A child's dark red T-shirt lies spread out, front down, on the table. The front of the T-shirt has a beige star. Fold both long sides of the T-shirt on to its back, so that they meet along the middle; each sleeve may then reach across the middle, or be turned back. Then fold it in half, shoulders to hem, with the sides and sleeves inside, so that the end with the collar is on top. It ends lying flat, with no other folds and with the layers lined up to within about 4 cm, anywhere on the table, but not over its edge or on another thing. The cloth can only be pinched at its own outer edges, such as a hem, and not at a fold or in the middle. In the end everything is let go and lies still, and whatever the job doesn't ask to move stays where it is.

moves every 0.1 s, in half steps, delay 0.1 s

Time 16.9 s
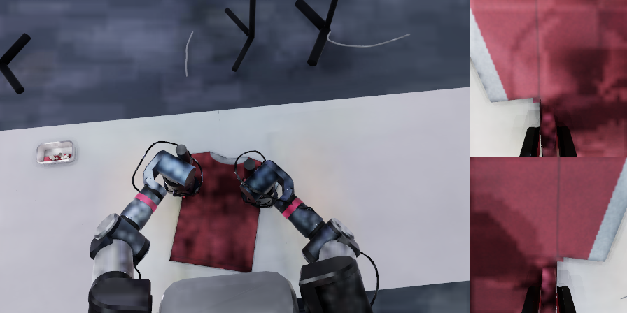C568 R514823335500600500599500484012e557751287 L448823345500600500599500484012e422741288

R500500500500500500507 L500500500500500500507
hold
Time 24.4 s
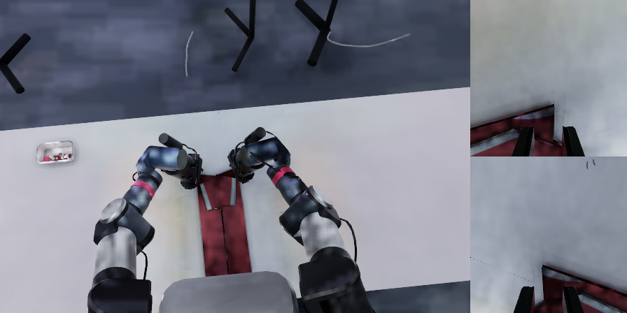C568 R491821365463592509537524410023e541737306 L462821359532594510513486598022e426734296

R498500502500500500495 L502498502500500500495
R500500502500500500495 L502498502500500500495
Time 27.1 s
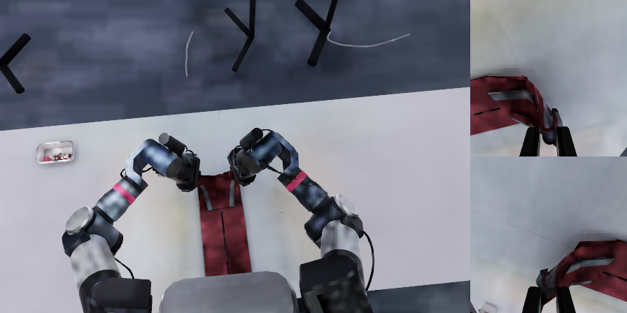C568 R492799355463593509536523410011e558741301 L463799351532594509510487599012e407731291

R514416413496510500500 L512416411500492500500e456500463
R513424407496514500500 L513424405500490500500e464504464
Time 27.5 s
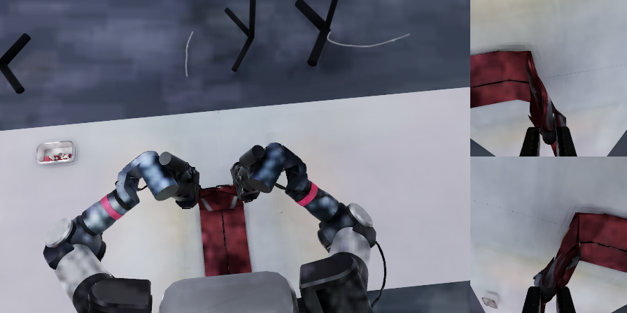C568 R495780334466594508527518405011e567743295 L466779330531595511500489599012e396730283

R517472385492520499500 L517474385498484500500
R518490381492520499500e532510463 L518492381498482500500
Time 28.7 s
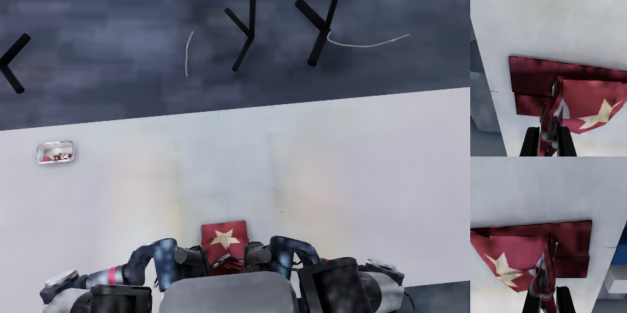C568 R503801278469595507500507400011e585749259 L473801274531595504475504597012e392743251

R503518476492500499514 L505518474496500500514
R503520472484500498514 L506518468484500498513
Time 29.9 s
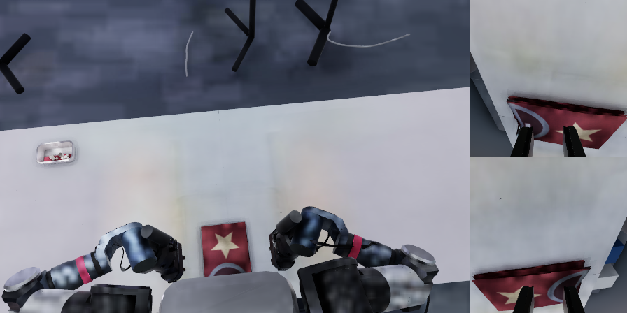C568 R524805286471595486508488401024e600734266 L453804278533594490485515598024e378727252

R539492567e504488521 L450494553
R525494547500500500500 L465496538502502500500
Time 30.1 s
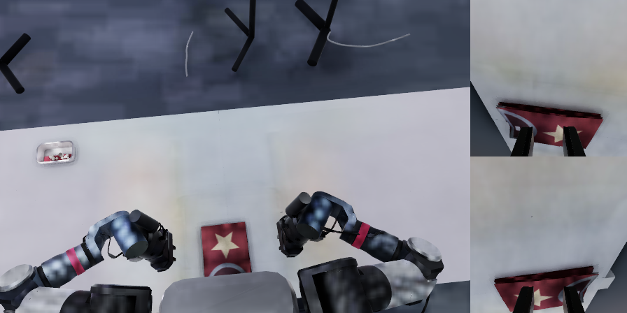C568 R531803297471594484511486402024e602730271 L444803287532594490488515598024e376722254

R511496523 L486498517
R505498513 L493500507
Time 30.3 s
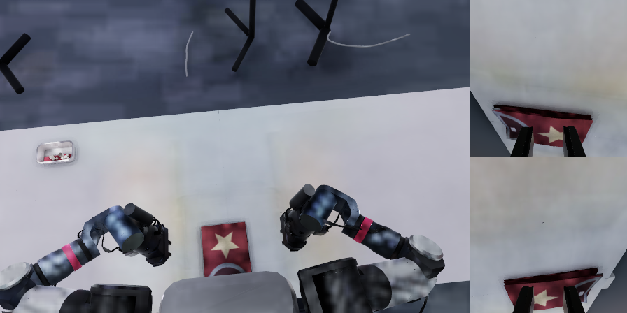C568 R533803300471594483511486402024e602730272 L441803290532594490489514598024e376721255

L500500502
hold
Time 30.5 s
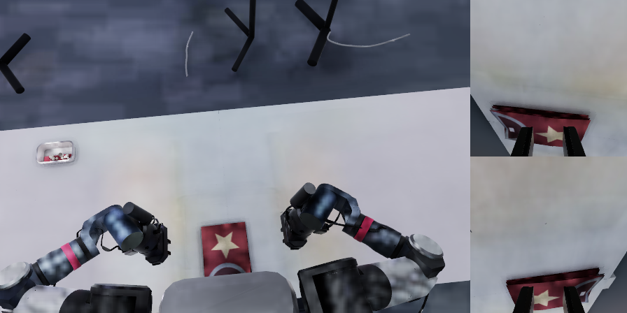C568 R533803301471594483511486402024e602729273 L441803291533594490489514598024e376721255

hold
hold
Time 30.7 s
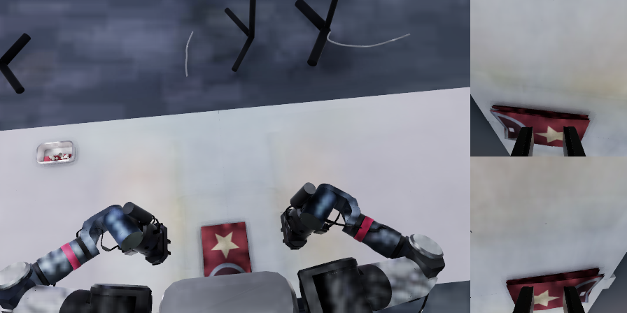C568 R533803301471594483511486402024e602729273 L441803291532594490489514598024e376721255

hold
hold
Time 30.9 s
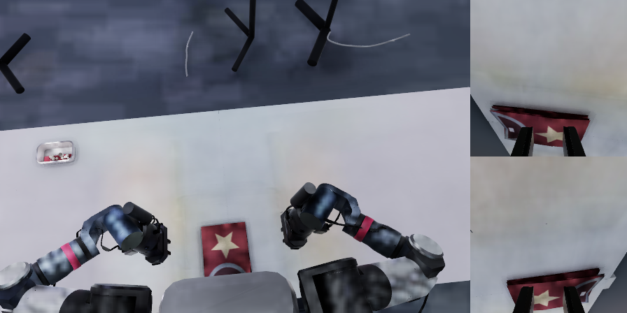C568 R534803301471594483511486402024e602729273 L441803291532594490489514598024e376721255

hold
hold
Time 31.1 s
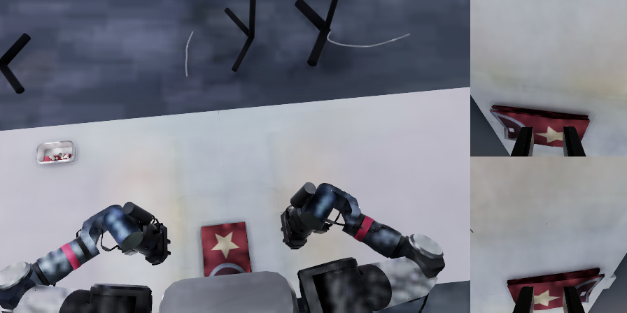C568 R534803301471594483511486402024e602729273 L441803291532594490489514598024e376721255

hold
hold
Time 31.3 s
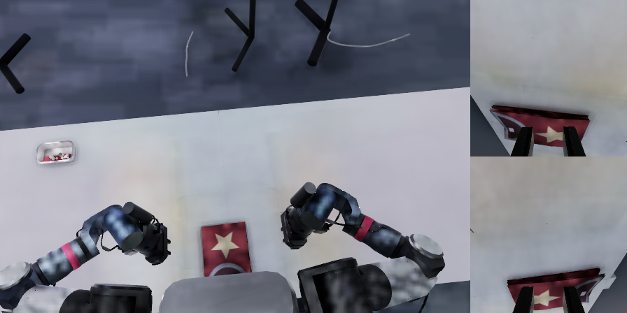C568 R534803301471594484511486402024e602729273 L441803291532594490489514598024e376721255

hold
hold
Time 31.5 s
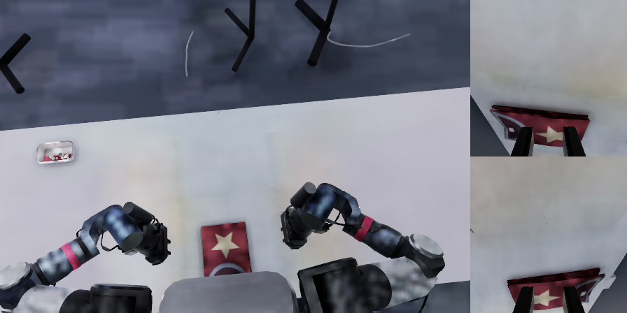C568 R534803301471594484511486402024e602729273 L441803291532594490489514598024e376721255

done
